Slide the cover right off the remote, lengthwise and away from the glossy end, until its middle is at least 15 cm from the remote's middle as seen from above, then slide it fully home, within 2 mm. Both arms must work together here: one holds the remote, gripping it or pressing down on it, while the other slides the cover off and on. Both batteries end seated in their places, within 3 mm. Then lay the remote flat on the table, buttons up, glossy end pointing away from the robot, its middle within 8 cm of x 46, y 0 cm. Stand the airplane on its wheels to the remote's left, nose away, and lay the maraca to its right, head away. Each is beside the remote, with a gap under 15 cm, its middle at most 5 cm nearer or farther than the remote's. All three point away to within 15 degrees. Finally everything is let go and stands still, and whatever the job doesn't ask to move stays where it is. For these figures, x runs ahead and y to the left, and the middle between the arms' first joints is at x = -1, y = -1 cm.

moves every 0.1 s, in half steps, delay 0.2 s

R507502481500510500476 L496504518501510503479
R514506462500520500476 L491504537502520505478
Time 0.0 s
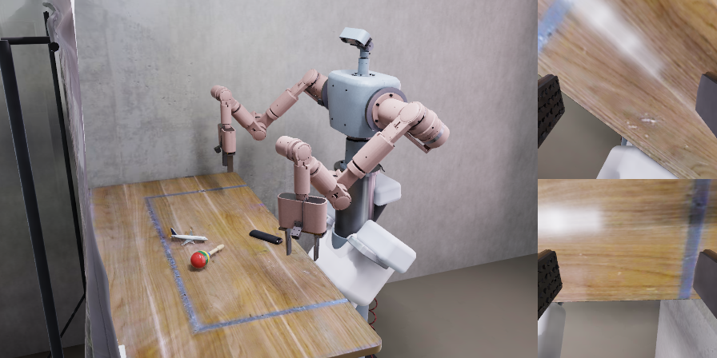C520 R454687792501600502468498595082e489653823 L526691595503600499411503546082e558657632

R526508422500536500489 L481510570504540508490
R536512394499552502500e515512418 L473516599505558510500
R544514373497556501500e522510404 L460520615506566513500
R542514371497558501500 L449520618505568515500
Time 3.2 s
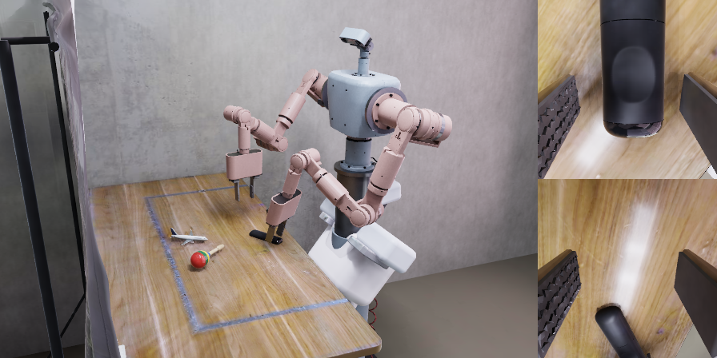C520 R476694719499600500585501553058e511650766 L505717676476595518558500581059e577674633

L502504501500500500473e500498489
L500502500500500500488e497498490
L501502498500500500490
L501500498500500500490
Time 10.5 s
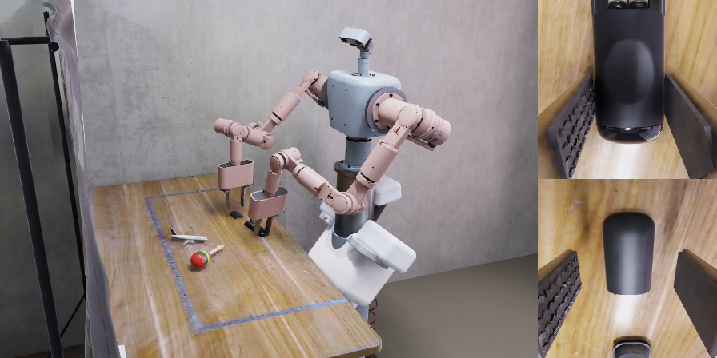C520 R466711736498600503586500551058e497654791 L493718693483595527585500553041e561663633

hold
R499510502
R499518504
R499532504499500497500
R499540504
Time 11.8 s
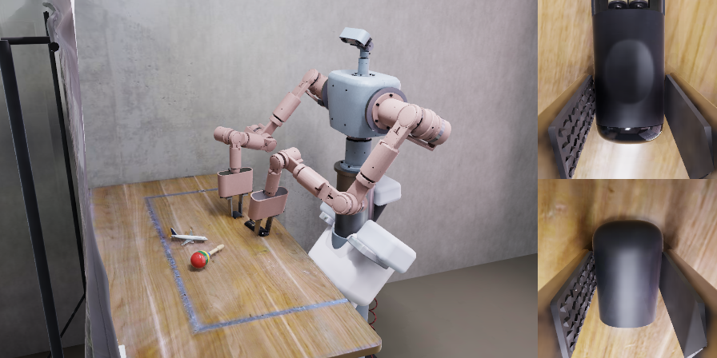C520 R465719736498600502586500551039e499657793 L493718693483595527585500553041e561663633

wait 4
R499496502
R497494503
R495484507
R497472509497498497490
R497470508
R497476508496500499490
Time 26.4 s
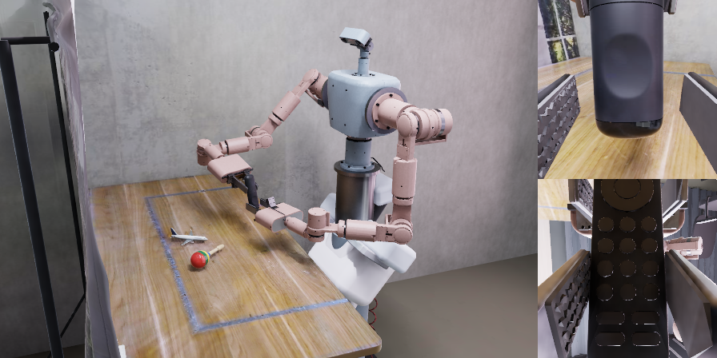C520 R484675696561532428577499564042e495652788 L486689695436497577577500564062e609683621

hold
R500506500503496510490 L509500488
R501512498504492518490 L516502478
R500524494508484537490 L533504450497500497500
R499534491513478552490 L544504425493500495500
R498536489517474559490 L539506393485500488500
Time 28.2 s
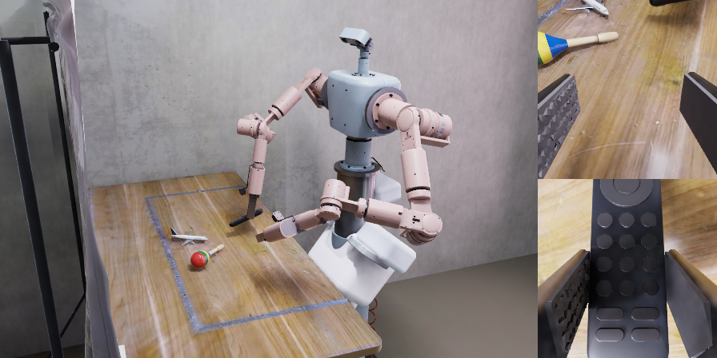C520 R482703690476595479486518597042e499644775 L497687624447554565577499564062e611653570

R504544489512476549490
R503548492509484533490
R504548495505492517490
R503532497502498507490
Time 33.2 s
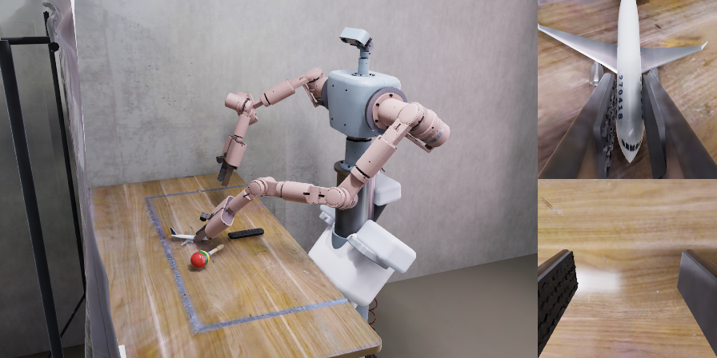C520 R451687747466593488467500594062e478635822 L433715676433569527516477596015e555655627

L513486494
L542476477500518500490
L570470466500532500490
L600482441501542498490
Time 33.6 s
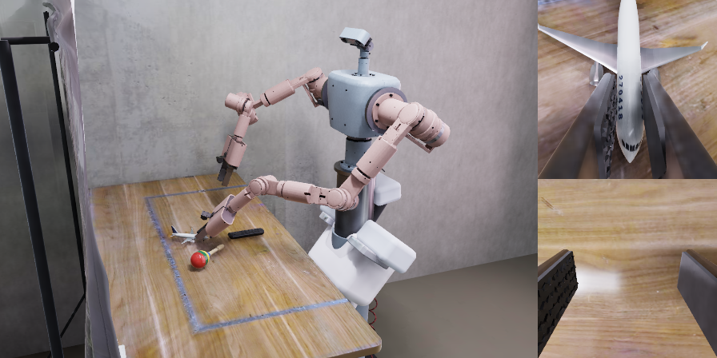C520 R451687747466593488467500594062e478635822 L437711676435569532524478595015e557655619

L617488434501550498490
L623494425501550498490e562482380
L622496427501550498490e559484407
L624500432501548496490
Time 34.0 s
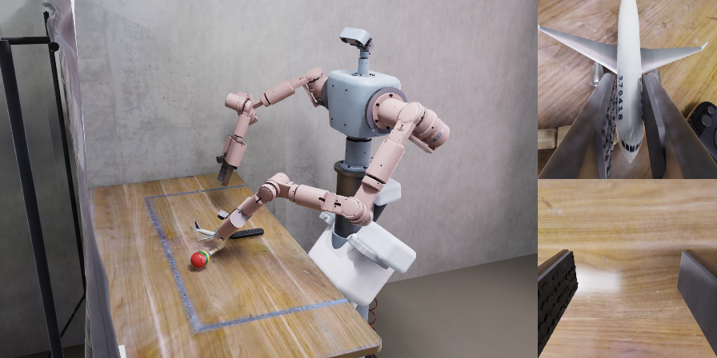C520 R451687747466593488467500594062e478635822 L460708664450569553556479580015e566652596

L623502432501548496490
L619510435501548498490
L617516434501548496490
L593522449501538496490
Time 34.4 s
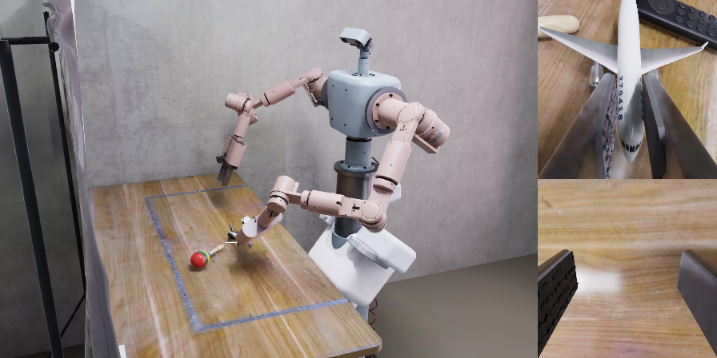C520 R451687747466593488467500594062e478635822 L486709651475569568582479553015e575648582

L567524461501526498490e510506497
L537522479501514498490e506512506
L515516495
L502504501502502501518
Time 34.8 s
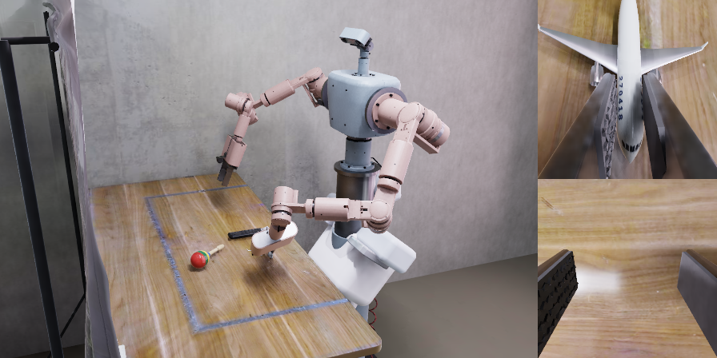C520 R451687747466593488467500594062e478635822 L502714642491570571591477534015e578647578

L501498498500502500518
L499498497500500500509
hold
hold
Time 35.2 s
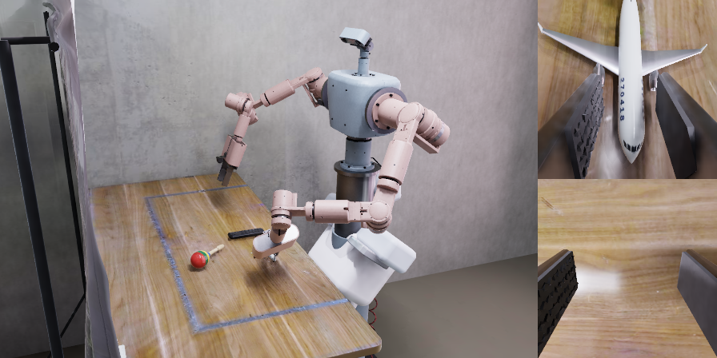C520 R451687747466593488467500594062e478635822 L502714642491569572592477533032e578647579

hold
L500490494
L501482485
L487466478493506508525
L472454473485510518525
L432452488470522536508
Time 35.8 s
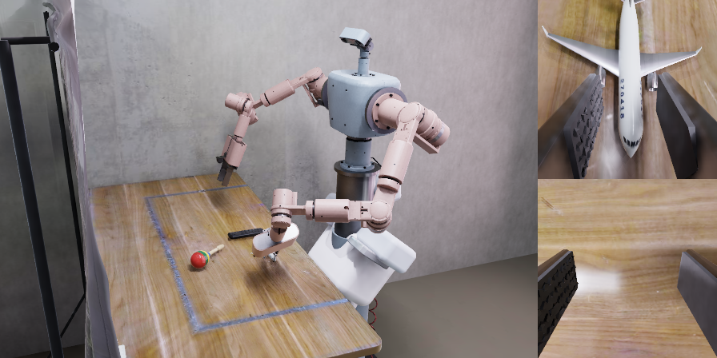C520 R451687747466593488467500594062e478635822 L501710640492570571592479532049e576645578

L404460501457534548500
L382462519449544552500
L377466523443546552500e413472564
L373468528441550547500e408472584
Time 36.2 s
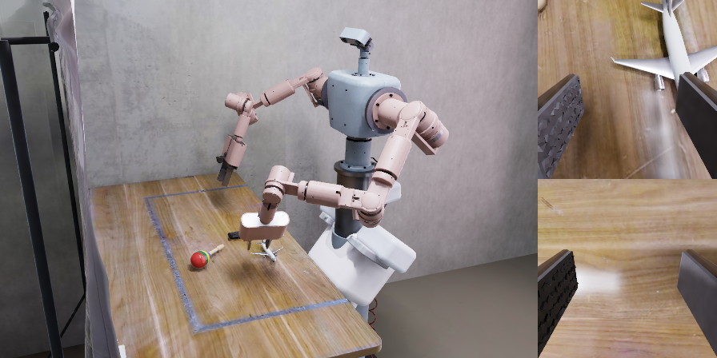C520 R451687747466593488467500594062e478635822 L484703638482584552598515510057e567638582

L376468532440550542500
L396484528451540529500
L416502525461532520500e446492591
L449514518480516510500e472516573
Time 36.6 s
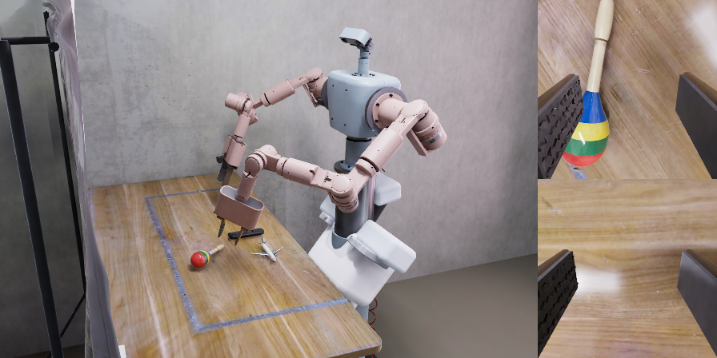C520 R451687747466593488467500594062e478635822 L460698643469592524586538466057e552633596

L477520522495504502500
L494514511
L497504501
hold
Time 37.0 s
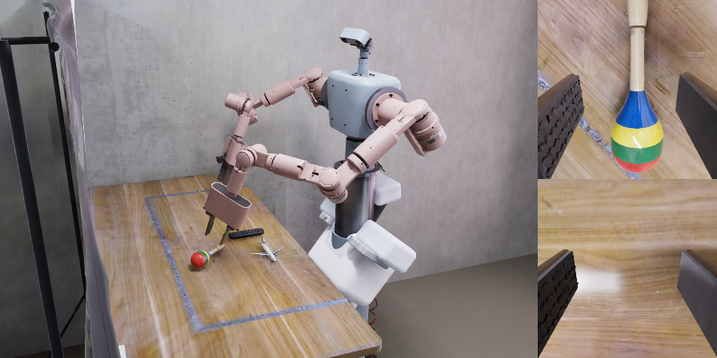C520 R451687747466593488467500594062e478635822 L453702645467593517582537457057e546632606

hold
hold
L497514503500500500478
L492528505500502500478
L484548509500502500490
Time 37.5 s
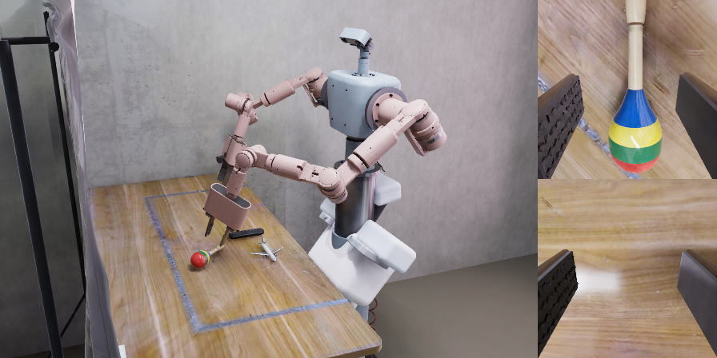C520 R451687747466593488467500594062e478635822 L452702645466593517582538457045e546633608

L479560511e494522547
L485548512e495520543
L491532514
L495514507
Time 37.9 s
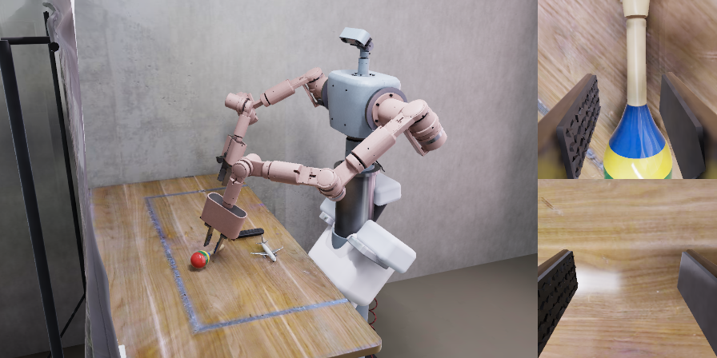C520 R451687747466593488467500594062e478635822 L449713646467593517582537456036e545635613

L499504502
hold
hold
hold
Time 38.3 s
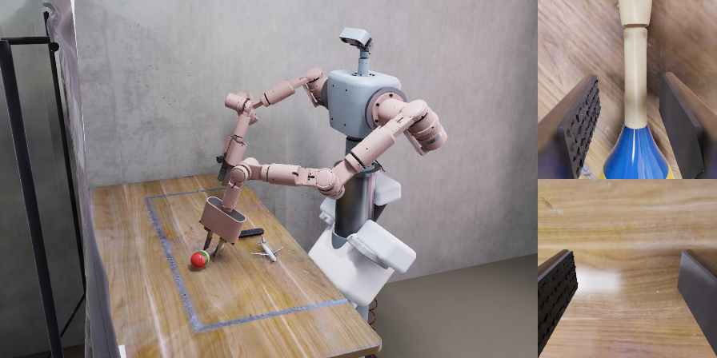C520 R451687747466593488467500594062e478635822 L449715647467593517582537456036e544636616

L497504501
L495508502
L495510502500500500489
L495508502500500500489
L500508500500500500478
L503508497500500500481
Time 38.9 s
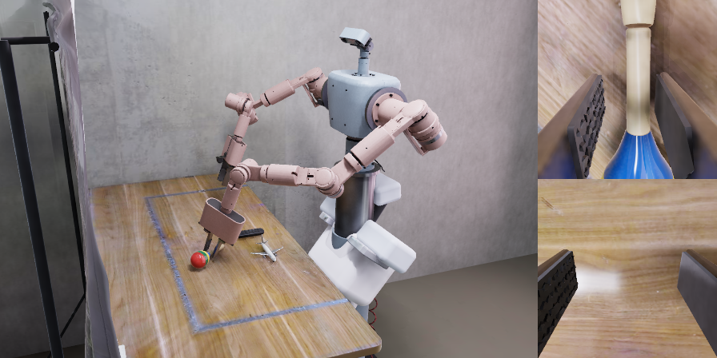C520 R451687747466593488467500594062e478635822 L448717647467593517582537456027e544636617

L503506497500500500493
L501502498500500500495
L501502498500500500495
L500502500500502500495
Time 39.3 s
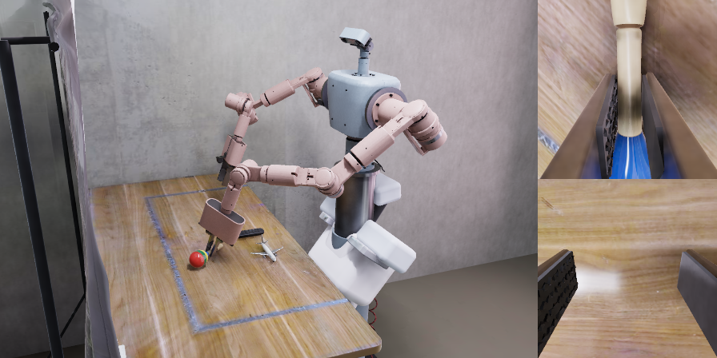C520 R451687747466593488467500594062e478635822 L448717648467593518581538456014e544636617

L503492503
L505484508500502500490
L517468534500514500490
L529456555500522500490
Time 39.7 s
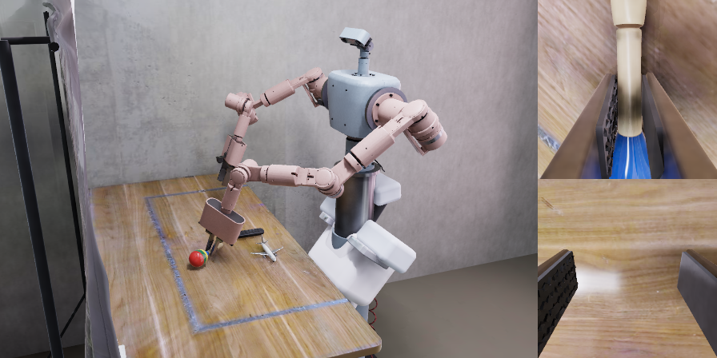C520 R451687747466593488467500594062e478635822 L448715649466592518580538455014e544636617

L542460583500532500490
L551468599500538500490
L557482608500540500490
L557492612500542500490e503524539
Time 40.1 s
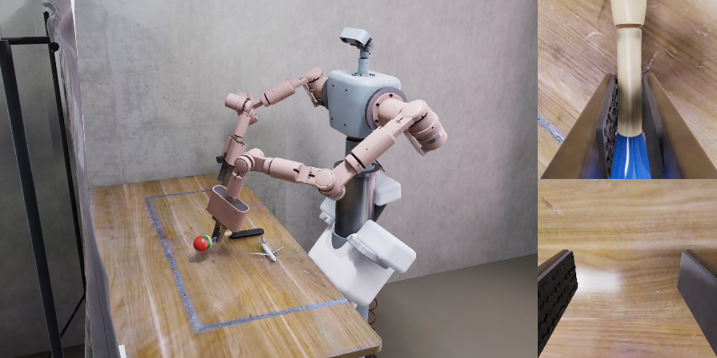C520 R451687747466593488467500594062e478635822 L456707663471593524569538438013e545637618

L558502615500542500490e502526552
L560506617503542499490
L558522610503540499490
L552534602500536500490
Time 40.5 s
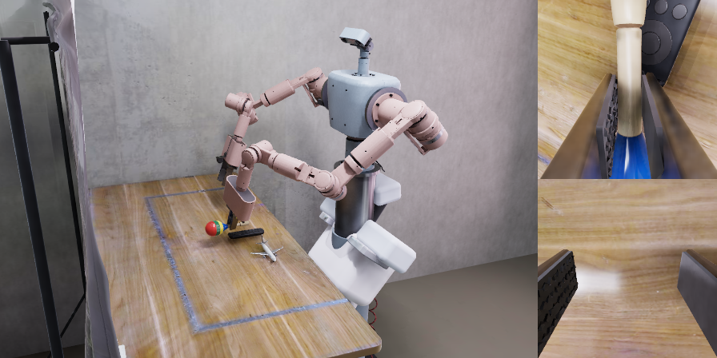C520 R451687747466593488467500594062e478635822 L467707686480592532547538420013e545641625

L543540581500528500490
L531540560501522498490e509520550
L516530531501512498490e510518536
L507518515
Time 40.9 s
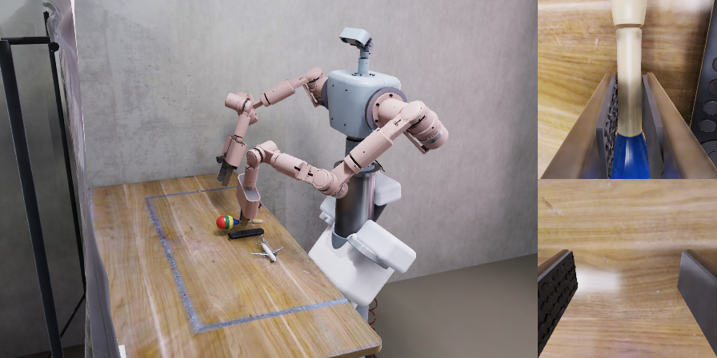C520 R451687747466593488467500594062e478635822 L476715703488592536527538412013e545643634

L501504503500500500517
L501496498500500500517
L501496498500500500508
hold
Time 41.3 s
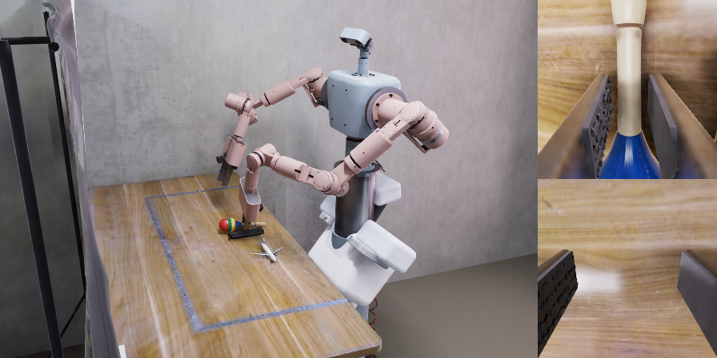C520 R451687747466593488467500594062e478635822 L477716705489592537526538411029e546645637

hold
hold
L501488496
L503478492
L510460474499488496527
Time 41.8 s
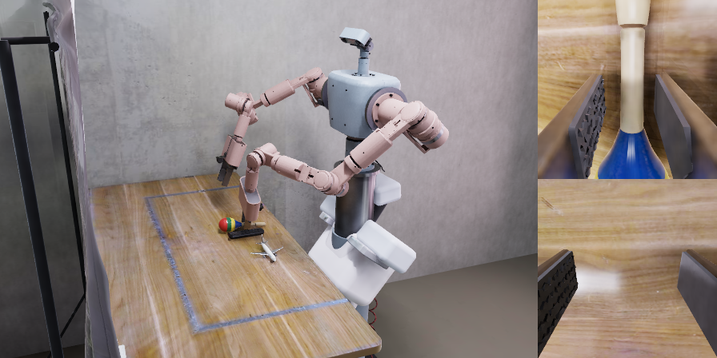C520 R451687747466593488467500594062e478635822 L478715705489592537526538412029e546644636

L515446459497476490527
L521454435492454482509
L529466421490434475500
L534478412489422473500
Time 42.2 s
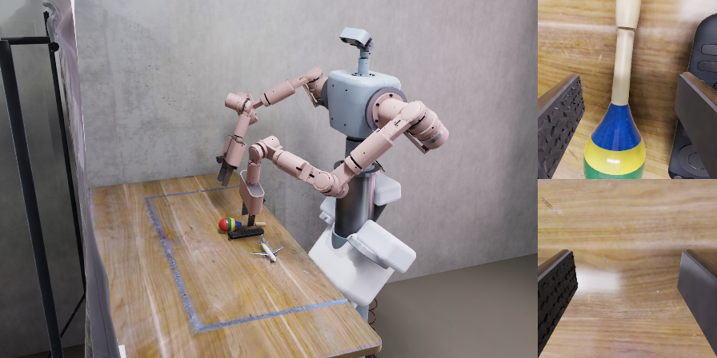C520 R451687747466593488467500594062e478635822 L481706698490594532548533419056e546644632

L535484410487416472500
L537486409485414476500
L536484411485414477500
L536488411483414481500
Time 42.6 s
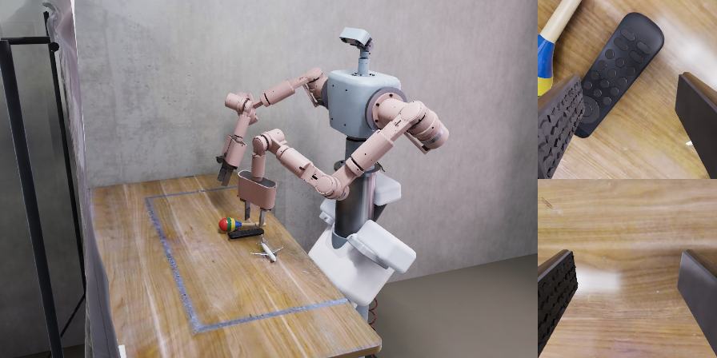C520 R451687747466593488467500594062e478635822 L488702679494598517592512462056e548646629

L535488415482414485500
L529502432486432491500e506506477
L523518449489450494500e506504470
L513526469493474495500
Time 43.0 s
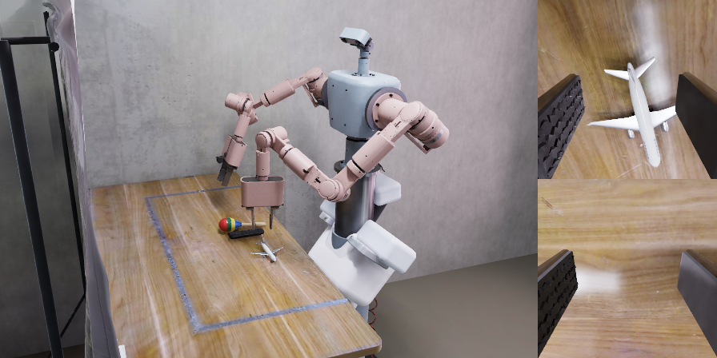C520 R451687747466593488467500594062e478635822 L495700662499600503598500522056e550649628

L504526489496492499500
L501516496
L501506498
hold
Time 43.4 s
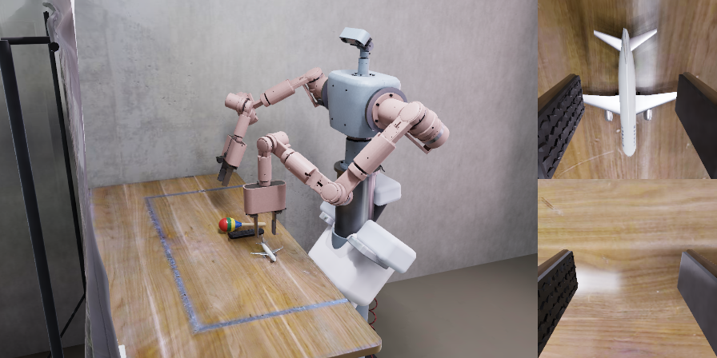C520 R451687747466593488467500594062e478635822 L497704658501600500594499533056e551650625

hold
hold
L501510498500500500485
L501520498500500500485
L499540496501500498493
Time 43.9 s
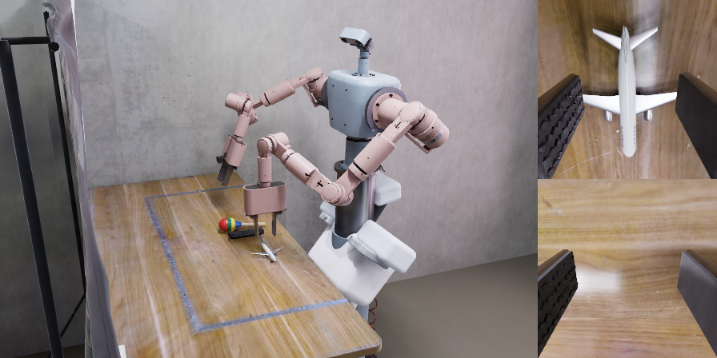C520 R451687747466593488467500594062e478635822 L497705658500600500594500533048e551651625

L498552493
L500552494
L501546496500498500500
L503532499500498500485e508506490
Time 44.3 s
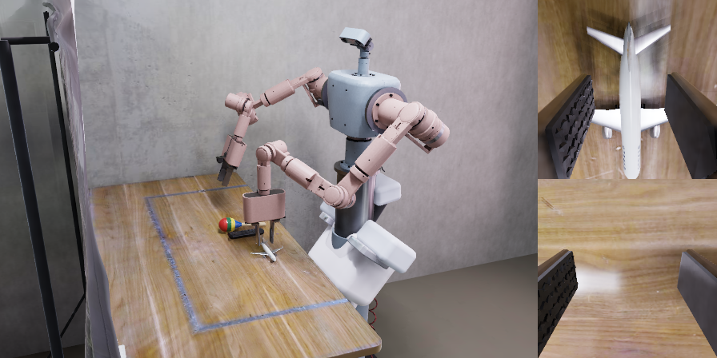C520 R451687747466593488467500594062e478635822 L497714657501600500594499533042e553653624

L503522499500500500485e503502491
L501510498500500500475
L500502500500500500479
L500500500500500500491
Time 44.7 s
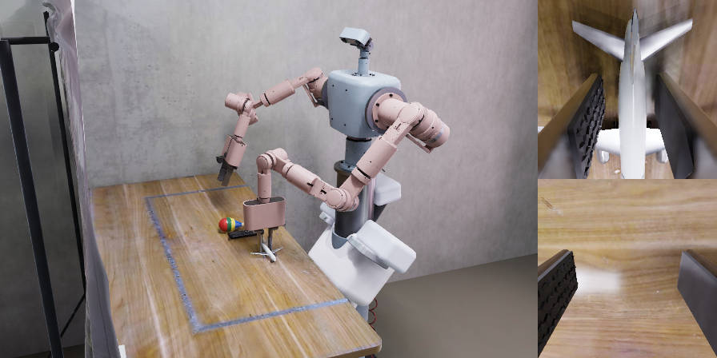C520 R451687747466593488467500594062e478635822 L497719657501600500594499534018e555654623

L500500500500500500494
L500500500500500500494
L500500500500500500494
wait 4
L500492500500504500490
L502486501500506500490
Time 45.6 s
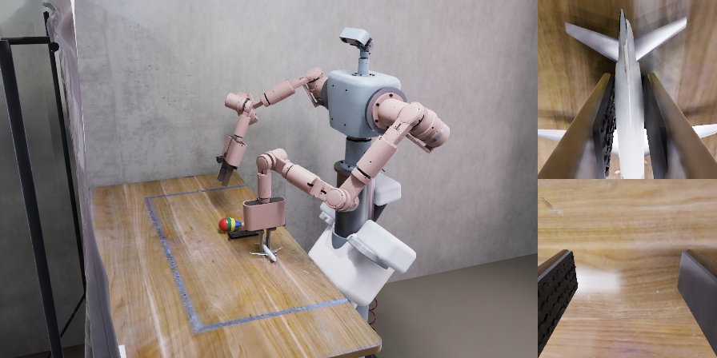C520 R451687747466593488467500594062e478635822 L497719656501600500594499534015e554654623

L501478503500522500490
L499472504500540500490
L499474504500554500490
L498478506500562500490
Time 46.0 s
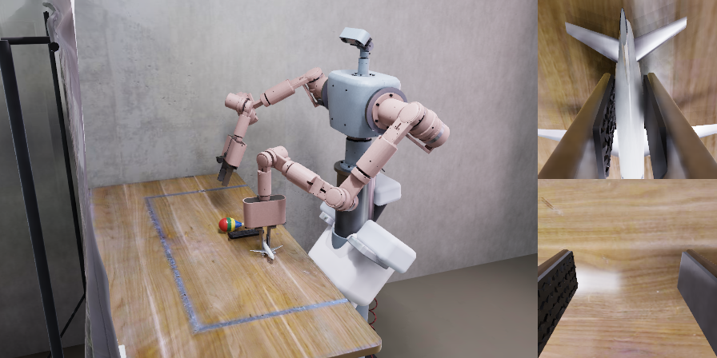C520 R451687747466593488467500594062e478635822 L497715657501600501598499518015e553652622

L498486506499564502490
L498490506499566502490e495492502
L501496504498566499490e497498508
L500498506500564500490
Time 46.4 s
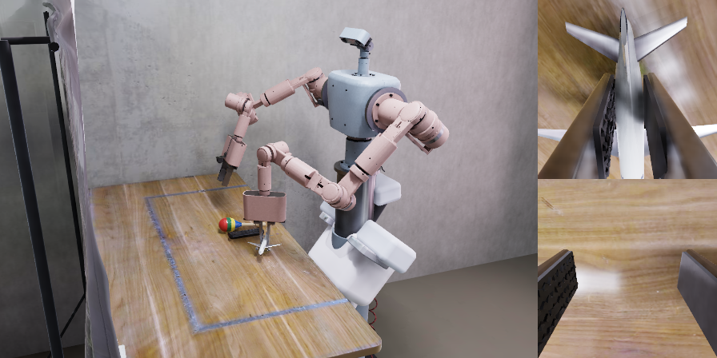C520 R451687747466593488467500594062e478635822 L497712658501600500595499468015e551648619

L501502509500564500490
L499502508500564500490
L501510504500564500490e502508511
L498516506500562500490e508518518
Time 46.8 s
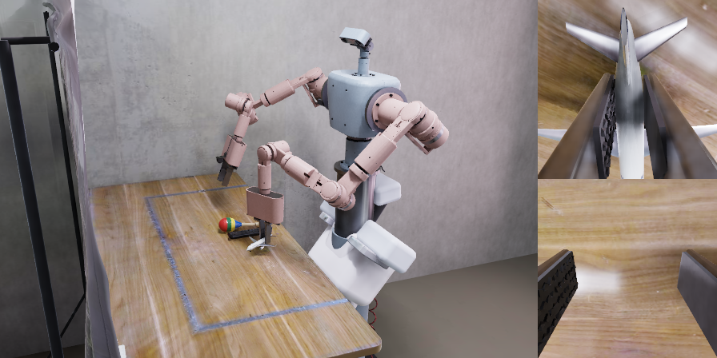C520 R451687747466593488467500594062e478635822 L497712660501600500568499427015e550647619

L502526507500546500490
L500526506500534500490
L501522503500520500490
L500514500e513524522
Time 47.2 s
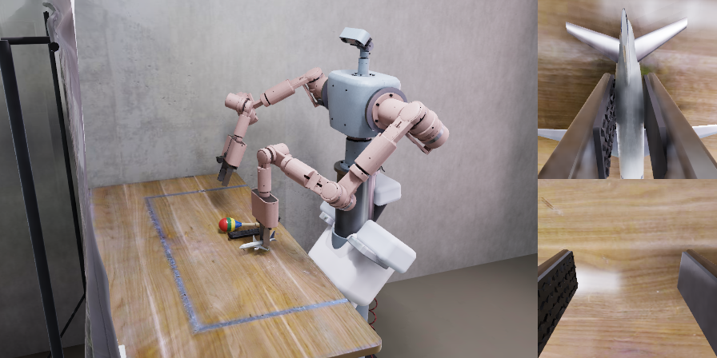C520 R451687747466593488467500594062e478635822 L496716661501600500536500407015e551649621

L500506500500500500524e514526526
L504504506501498498524
L501500503500500500511
hold
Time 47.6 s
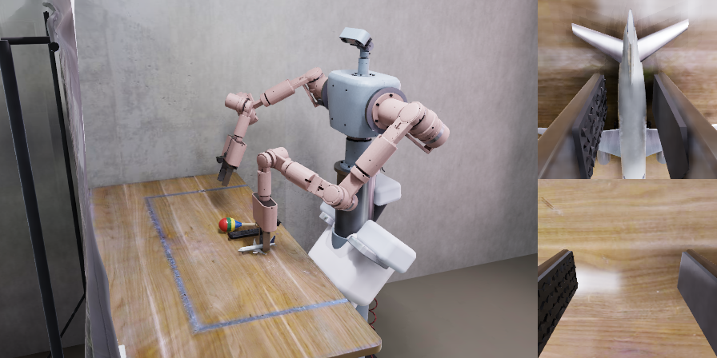C520 R451687747466593488467500594062e478635822 L497718661501600500534500406038e552651623

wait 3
L500488500
L500476500
L499448485
L496424471
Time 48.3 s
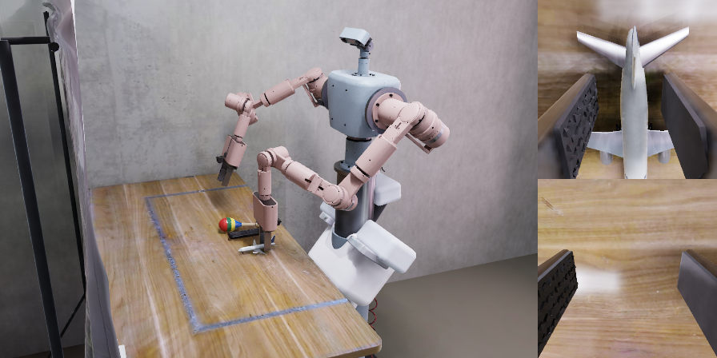C520 R451687747466593488467500594062e478635822 L497716661501600499534499406038e552650622

L491416442
L488418415e492466452
L487424400e494464445
L489428402
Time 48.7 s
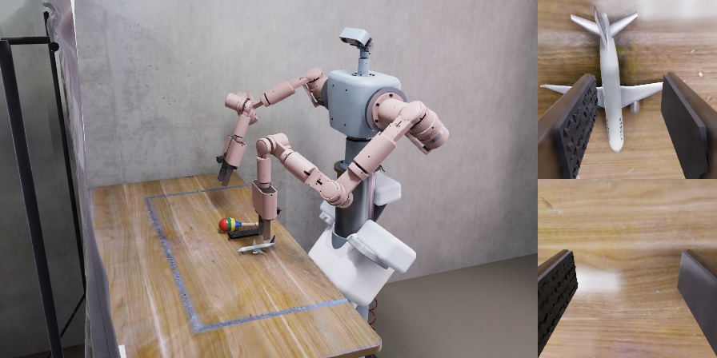C520 R451687747466593488467500594062e478635822 L496700651501600500533500406038e549645616

L491446424
L493464449
L498484476
L498494493
